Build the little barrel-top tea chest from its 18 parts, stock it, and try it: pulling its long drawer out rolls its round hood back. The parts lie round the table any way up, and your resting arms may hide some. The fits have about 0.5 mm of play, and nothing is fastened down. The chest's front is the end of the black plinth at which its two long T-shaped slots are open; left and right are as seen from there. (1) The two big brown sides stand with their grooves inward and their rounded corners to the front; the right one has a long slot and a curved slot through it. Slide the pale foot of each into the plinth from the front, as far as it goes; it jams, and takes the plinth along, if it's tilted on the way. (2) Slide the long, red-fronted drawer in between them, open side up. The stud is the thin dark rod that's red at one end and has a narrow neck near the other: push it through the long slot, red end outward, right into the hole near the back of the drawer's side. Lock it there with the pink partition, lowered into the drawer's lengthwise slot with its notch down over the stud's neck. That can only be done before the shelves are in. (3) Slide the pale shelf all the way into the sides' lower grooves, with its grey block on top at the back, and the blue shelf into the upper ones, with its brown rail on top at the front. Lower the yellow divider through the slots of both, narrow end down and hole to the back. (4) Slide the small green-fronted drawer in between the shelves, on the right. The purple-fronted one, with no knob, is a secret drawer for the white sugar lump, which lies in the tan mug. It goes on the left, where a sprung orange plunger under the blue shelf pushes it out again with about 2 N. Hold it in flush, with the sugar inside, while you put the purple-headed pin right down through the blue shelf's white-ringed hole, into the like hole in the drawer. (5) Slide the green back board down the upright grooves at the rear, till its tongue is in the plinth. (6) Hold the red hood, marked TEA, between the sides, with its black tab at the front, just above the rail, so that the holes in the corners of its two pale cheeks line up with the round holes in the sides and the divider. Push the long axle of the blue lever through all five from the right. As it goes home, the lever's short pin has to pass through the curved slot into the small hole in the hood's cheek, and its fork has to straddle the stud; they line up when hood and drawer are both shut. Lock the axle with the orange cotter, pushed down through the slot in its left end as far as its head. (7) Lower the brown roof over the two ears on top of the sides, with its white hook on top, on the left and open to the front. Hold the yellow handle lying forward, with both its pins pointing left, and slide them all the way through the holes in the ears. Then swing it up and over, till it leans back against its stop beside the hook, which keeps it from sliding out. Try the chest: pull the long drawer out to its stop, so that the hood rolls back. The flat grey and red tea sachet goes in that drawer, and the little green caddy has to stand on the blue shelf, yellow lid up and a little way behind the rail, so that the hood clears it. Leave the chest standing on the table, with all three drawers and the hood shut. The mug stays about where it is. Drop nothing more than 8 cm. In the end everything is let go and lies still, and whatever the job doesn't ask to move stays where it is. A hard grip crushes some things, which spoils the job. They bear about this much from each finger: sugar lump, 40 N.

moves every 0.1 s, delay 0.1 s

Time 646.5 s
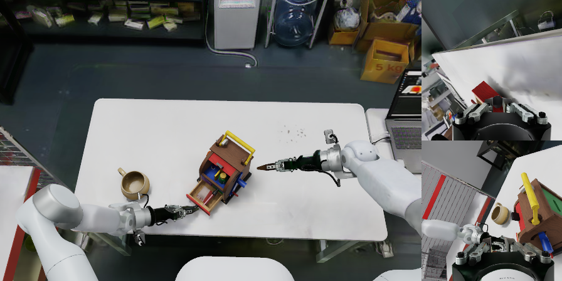C562 R533764362408540505538582542024e620684285 L482828348585544528448572546017e395709310

L504498510
L505498511
L506498511
L504498509e508498506
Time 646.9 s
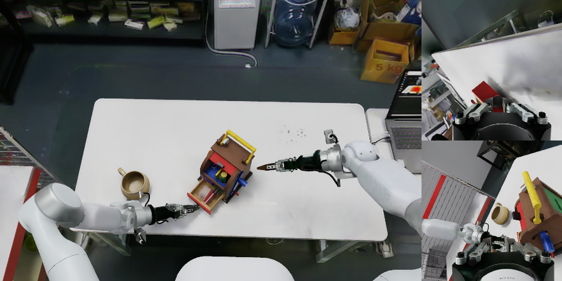C562 R533764362408540505538582542024e620684285 L483828349585544528448572546017e396709311

L503498508e507498505
L501498506
L501498506
L501498506
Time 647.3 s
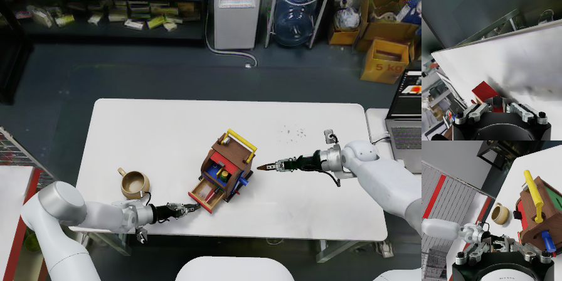C562 R533764362408540505538582542024e620684285 L484828349585544528448572546017e397708312

L501498506
L501498506
L501498506
L501498506
L501498506
L501498506
L501498506
L501498506
L500498504
L499498502
L499499501
L498499499
L497499498500500500490
L497499496
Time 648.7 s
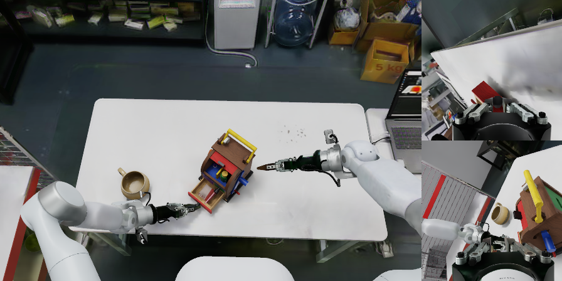C562 R533764362408540505538582542024e620684285 L483828349585544529448571547017e397708312

L498500496
L499500498e503498502
Le504498503
hold
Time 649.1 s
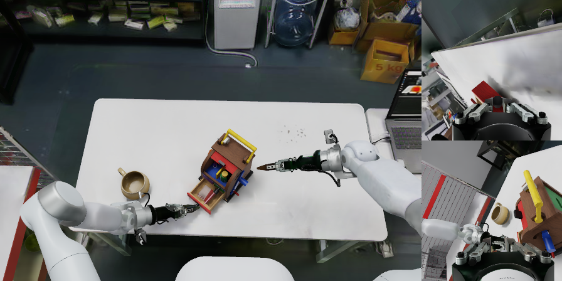C562 R533764362408540505538582542024e620684285 L483828349585544529448572546017e397708312

hold
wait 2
L500500499501499499490
L500501499503498498490
L504501503502499499490
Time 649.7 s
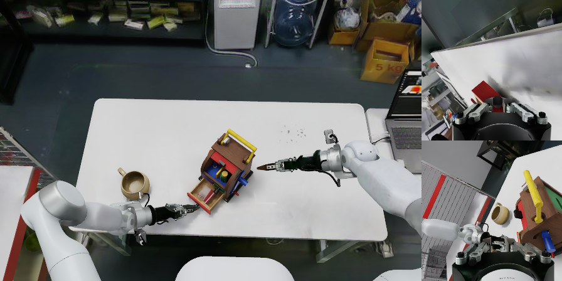C562 R533764362408540505538582542024e620684285 L483828349585543530448571547017e398708312

L507501508
L510500512
L512499516
L512499517
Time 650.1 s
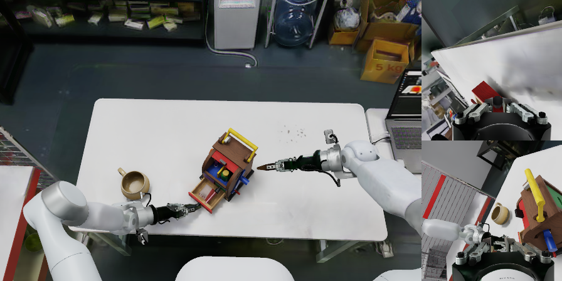C562 R533764362408540505538582542024e620684285 L485828350586542530448571547017e399709313

L512499517
L511499517
L511499518
L511499518
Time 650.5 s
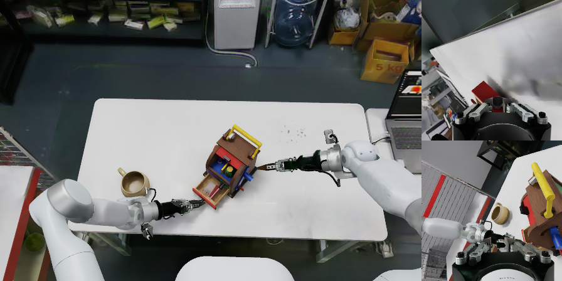C562 R533764362408540505538582542024e620684285 L489828355586542529448572547017e402710314

L511499518
L511499518e515502508
L510499518e515501508
L506499513
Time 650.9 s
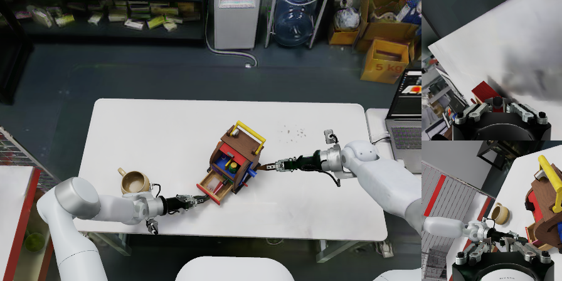C562 R533764362408540505538582542024e620684285 L493828358586542530449572547017e405711316

L504499512
L505499512
L506499513
L505499512
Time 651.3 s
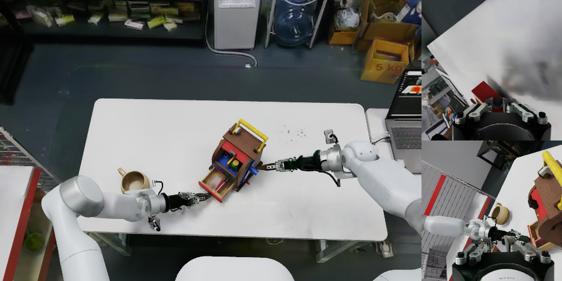C562 R533764362408540505538582542024e620684285 L494828361586542529449572547017e408711317

L505499511e511500505
L505499511e512499506
L504499510
L504499510
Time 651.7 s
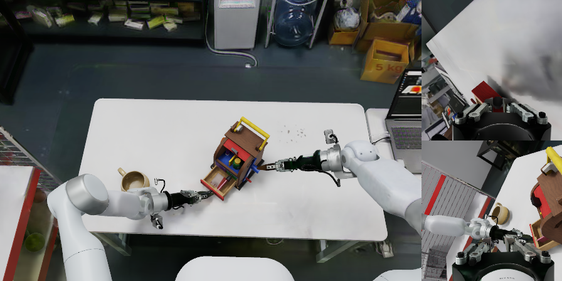C562 R533764362408540505538582542024e620684285 L496828363586542529449572547017e411711319

L503499509
L502499508
L501499507
L501499507
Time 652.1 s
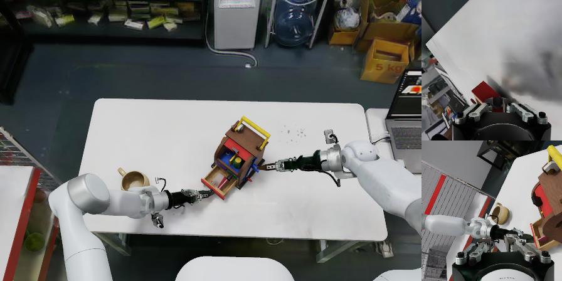C562 R533764362408540505538582542024e620684285 L496828363586542529449572547017e411711319

L501499507
L501499507
L501499507
L501499507
L501499507
L501499507
L501499507
L501499507
L501499507
L500499505
L499499503
L499499501
L498499499
L497499498500500500490
L496499497e504497502
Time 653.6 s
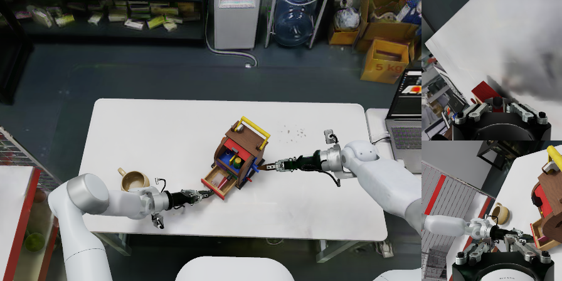C562 R533764362408540505538582542024e620684285 L496828363585542530448571547017e411711319

L497500497e505497503
hold
hold
hold
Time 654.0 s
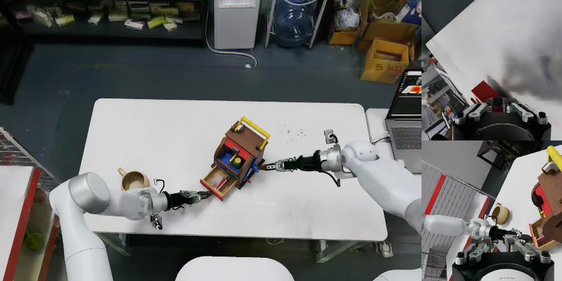C562 R533764362408540505538582542024e620684285 L495828362586542530448571547017e412710319

L501500500501499499490
L501499500503498499490
L504499504
L508499509
L511499513
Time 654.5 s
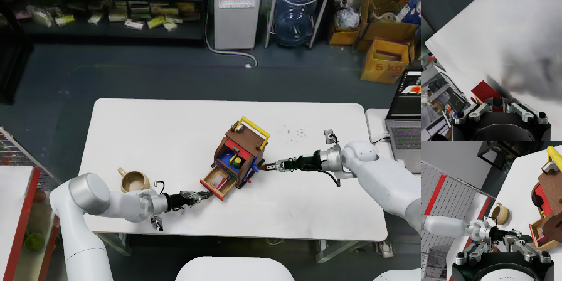C562 R533764362408540505538582542024e620684285 L496828363585541532448571548017e413710319

L512499515
L513498517
L500500500500500500490
L500500500
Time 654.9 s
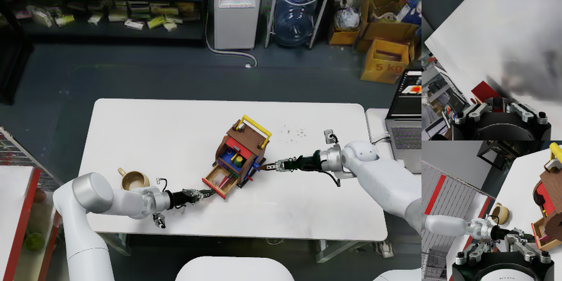C562 R533764362408540505538582542024e620684285 L498828364586542531448571548017e414711320

L498501499
L501500502
hold
hold
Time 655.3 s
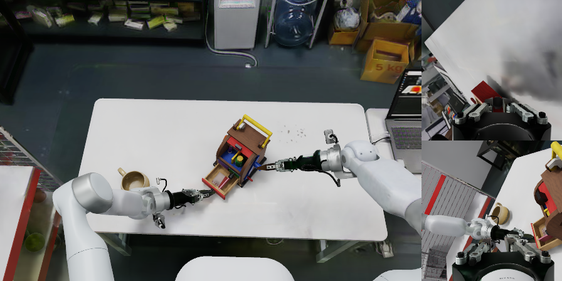C562 R533764362408540505538582542024e620684285 L497828364585542531448571548017e414711320

L500500500
L499500499
L498500498
L498499497
L498499498
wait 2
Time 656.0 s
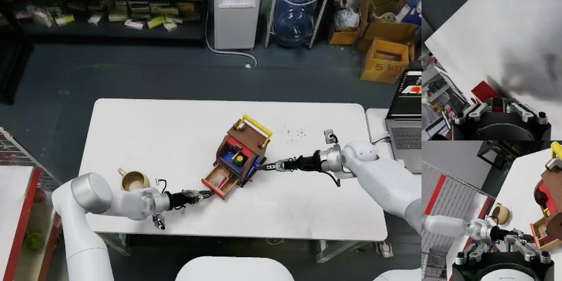C562 R533764362408540505538582542024e620684285 L497828363585542531448571548017e413711320

hold
L499500499501499499490
L500501499502499499490
L504502504
L508501508
L511500512
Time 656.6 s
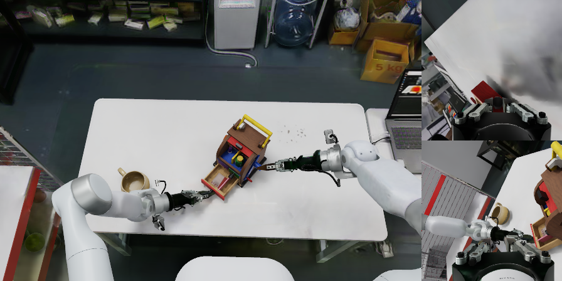C562 R533764362408540505538582542024e620684285 L497829363586541532449571548017e414712320

L513500515
L513499516
L512499516
L512499516
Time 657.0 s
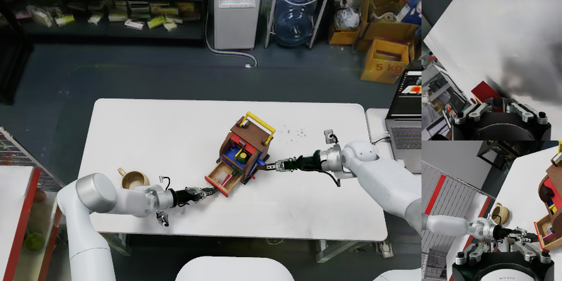C562 R533764362408540505538582542024e620684285 L501829367586541531449571548017e417713320

L512499517
L511499517e514503504
L511499517e514503504
L510500515
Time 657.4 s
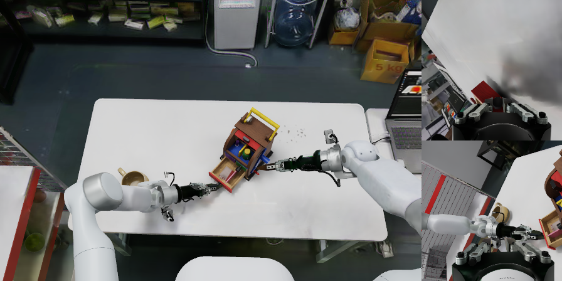C562 R533764362408540505538582542024e620684285 L505829371586540532449571548017e420714321

L510499516
L511499516
L511499516
L508499513
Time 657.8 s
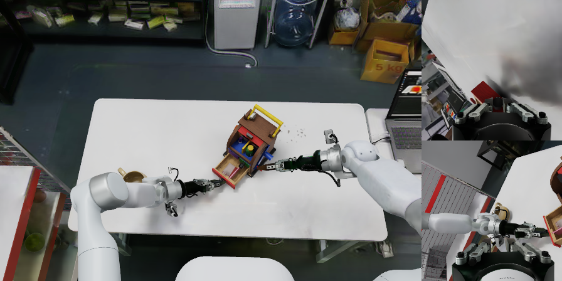C562 R533764362408540505538582542024e620684285 L509829375586541531449571548017e423715322

L507499511
L507499511
L507499511
L506499510
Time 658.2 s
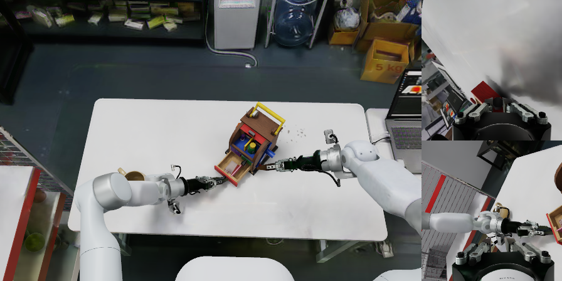C562 R533764362408540505538582542024e620684285 L510829377586541531449571548017e425716322

L506499510
L506499510
L506499510
L504499507
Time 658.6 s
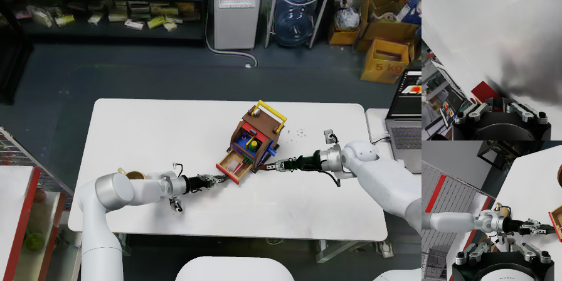C562 R533764362408540505538582542024e620684285 L512829379586541531449571549017e426716322

L503499506
L503499505
L503499505
L503499505
L503499505
L503499505
L503499505
L503499505
L503499505
L503499505
L503499505
L503499505
L502499504501499500508
L501499503
L501498502
